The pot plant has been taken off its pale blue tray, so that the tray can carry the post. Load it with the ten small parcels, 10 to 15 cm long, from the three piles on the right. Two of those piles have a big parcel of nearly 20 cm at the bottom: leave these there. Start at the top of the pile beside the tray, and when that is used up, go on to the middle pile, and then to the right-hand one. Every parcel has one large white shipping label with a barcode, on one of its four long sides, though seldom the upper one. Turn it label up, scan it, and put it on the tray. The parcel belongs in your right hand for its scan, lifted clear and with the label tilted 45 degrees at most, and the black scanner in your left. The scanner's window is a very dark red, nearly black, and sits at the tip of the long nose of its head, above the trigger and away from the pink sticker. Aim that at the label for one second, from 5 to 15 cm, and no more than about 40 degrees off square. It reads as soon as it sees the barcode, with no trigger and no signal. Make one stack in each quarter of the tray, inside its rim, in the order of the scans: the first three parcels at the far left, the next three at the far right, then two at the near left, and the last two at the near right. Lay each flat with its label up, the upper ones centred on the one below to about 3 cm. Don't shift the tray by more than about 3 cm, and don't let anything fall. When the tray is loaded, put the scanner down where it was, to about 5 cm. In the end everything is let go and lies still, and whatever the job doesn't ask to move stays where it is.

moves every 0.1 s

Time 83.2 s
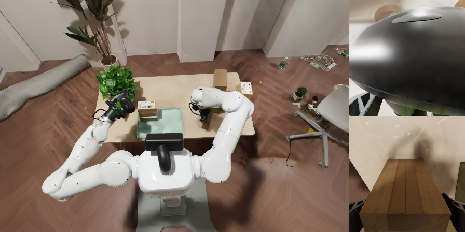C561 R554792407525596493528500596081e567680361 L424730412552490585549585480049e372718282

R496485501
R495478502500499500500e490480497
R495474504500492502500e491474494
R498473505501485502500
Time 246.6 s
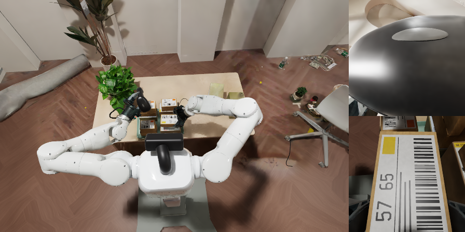C561 R495785398445584502502499600072e579684355 L446732415546496589542589481050e369696308

R499537497499491503490 L435498487499498497490e514586395
R499527498499495502490 L447494491501497498490e518549435
R501521498 L461497496501496499490
R501512499 L488498497
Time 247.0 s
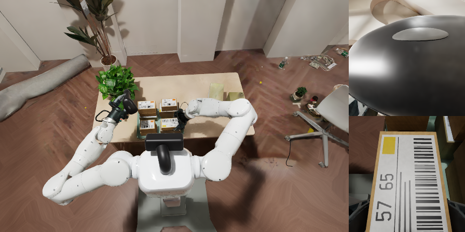C561 R494796397442582497494500600072e576692359 L426730411544495590545587482050e373719279

R501507499 L496502499
R500503500 L501502499
L502502499
L502502499
L502502499
L501502499
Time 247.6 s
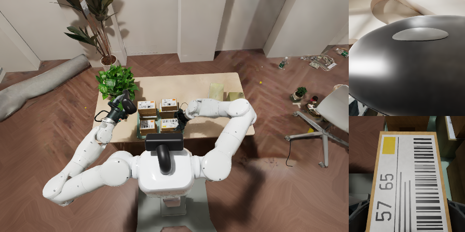C561 R494797397442582496494500600072e575692359 L426731411544495590545587483050e374719278

L501501500
hold
hold
hold
hold
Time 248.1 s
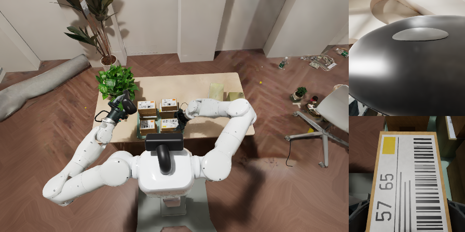C561 R494797397443582496493500600072e575692359 L426731410544496590545587482050e374719278

R500500500500500500514
R500500500500500500511
R500500500500500500509
hold
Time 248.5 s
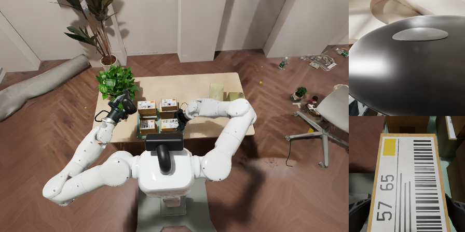C561 R494797397443582496493500600081e575692359 L426731410544496590545587482050e374719278

hold
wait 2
R502497500 L500506497499500498490
R504495500 L499513494498500496490
R510488501 L497528488497500495490
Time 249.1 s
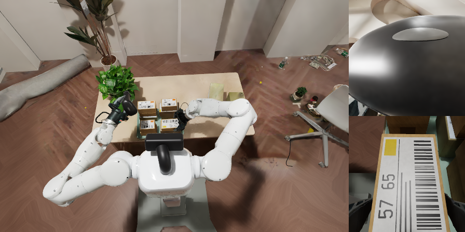C561 R495796397443582496493500600081e577691358 L426734409545495589548585481050e374719277

R514482501 L496540484497501495490
R523475502500504500500 L495552482497503502490
R531471501501506501500 L495557482497504509490
R541468501501509503500 L494556484499507516490
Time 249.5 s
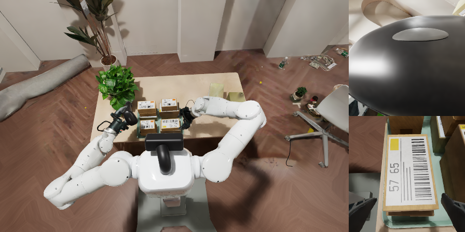C561 R505787396442581499498500600081e585687350 L425754402550501586541588476050e374720276

R548468500501512503500 L495553487501511522490e497500508
R554468499502515503500 L493547492502512527490e496497512
R556468498502516504500e543510435 L493541494502513528490
R549472499502514505500e534517439 L494535496502514528490
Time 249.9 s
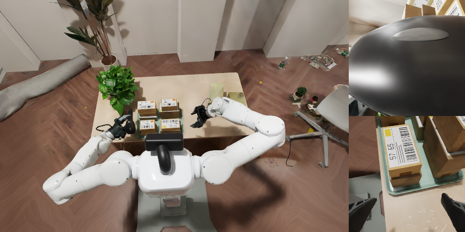C561 R524777395441580509515499599081e600686332 L424771398561518577505596474050e372718281

R540475500502513505500 L493533497503514529490
R526482500501509503500 L492531499503515530490
R516487501502505503500 L492529499503515530490
R507494500 L492528500503515531490
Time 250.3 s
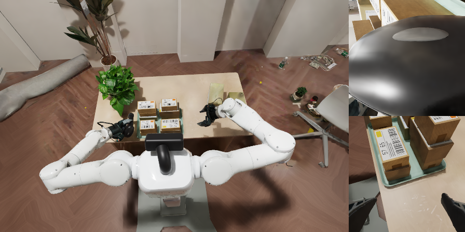C561 R537770395439577519527498596081e607691317 L421786397562546563453586483050e369711292

R502497500 L492527500502515531490
L490525501502515531490
L490524501501514531490
L491521504502511530490
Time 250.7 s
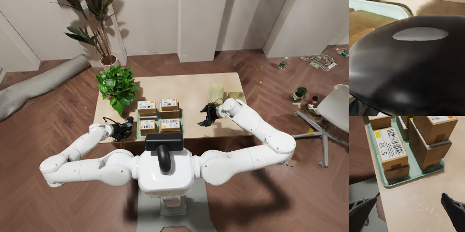C561 R537770396439577519528498596081e607692316 L415797397545572552416554498050e369710297

L491516506504510530490
L488515507505507528490
L486515508506504528490
L486513513506501523490
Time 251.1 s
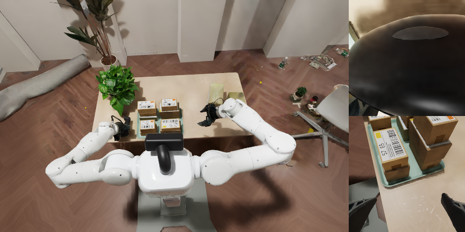C561 R537770395438576519528498596081e607692316 L408803400518582554402517507050e370717297

L489511517506499516490
L491511522505499509490
L495512522502499504490
L498510518
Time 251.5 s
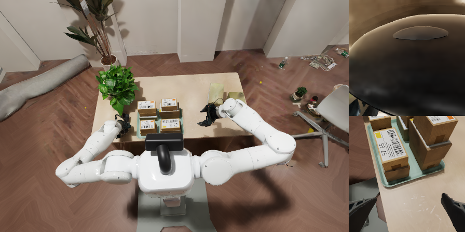C561 R537770395438576519528498596081e607692316 L404808408504581559400500507050e374729300

L499508513
L500506507
L500503504
L501501502
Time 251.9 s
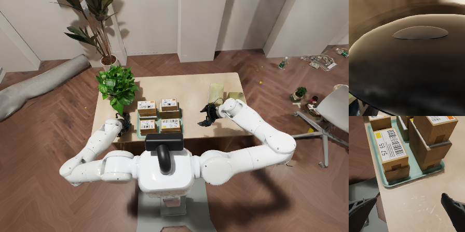C561 R537770395438576519528498596081e607692316 L404810411504581559400500506050e376733301

hold
hold
hold
hold
L500501500501500500533
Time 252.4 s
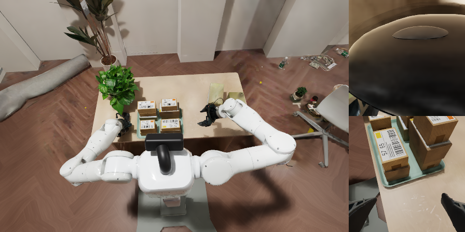C561 R537770395438576519528498596081e607692316 L404810412504580559400500506052e376733302

L500501500501500500533
L500501499500500500528
L500501499499500500508
hold
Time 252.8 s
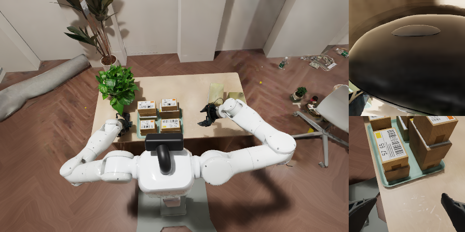C561 R537770395438576519528498596081e607692316 L404810411504581559400500507081e376733301

hold
hold
L500498498
L500495496
L499488492
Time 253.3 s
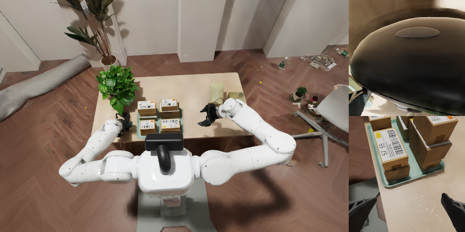C561 R537770395438576519528498596081e607692316 L404809410504581559400501506081e375731301

L498483490
L498475485499500501500
L499468482
L500460481497501501500
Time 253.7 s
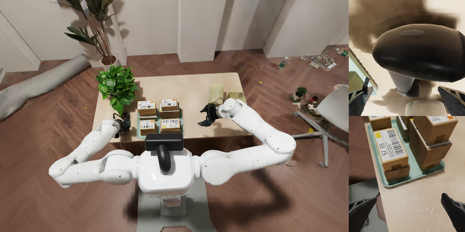C561 R537770395438576519528498596081e607692316 L403799403504582557400501505081e371717299

L499458480495502502500
L499460485495502502500
L501467486494503503500
L498480487495501503500
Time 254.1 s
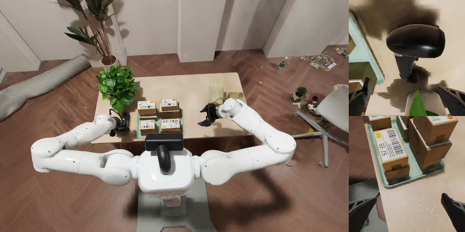C561 R537770395438576519528498596081e607692316 L403784398504586551400501506081e370683307

L499487492
L500494495
L501498498
L501500498
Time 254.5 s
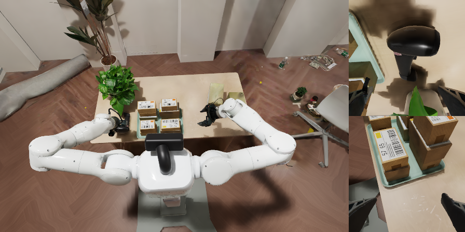C561 R537770395438576519528498596081e607692316 L403781396503586551400500506081e371678306

hold
hold
hold
hold
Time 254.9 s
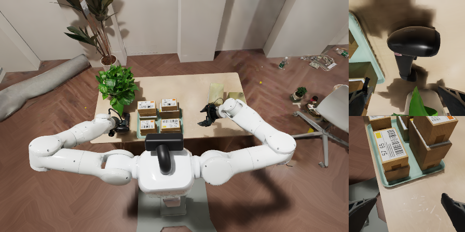C561 R537770395438576519528498596081e607692316 L403781396503586550400500506081e372678306

hold
hold
hold
hold
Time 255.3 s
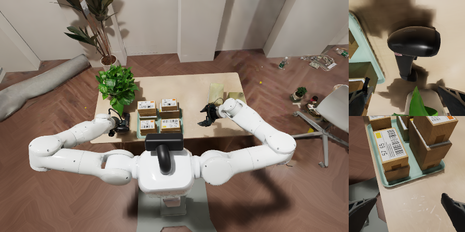C561 R537770395438576519528498596081e607692316 L403781396503586550400500506081e372678306

hold
hold
hold
hold
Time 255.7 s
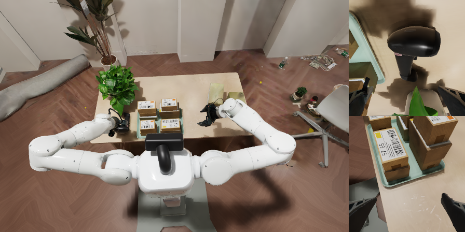C561 R537770395438576519528498596081e607692316 L403781396503586550400500506081e372678306

hold
hold
hold
hold
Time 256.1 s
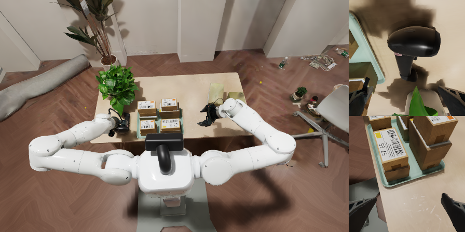C561 R537770395438576519528498596081e607692316 L403781396503586550400500506081e372678306

done
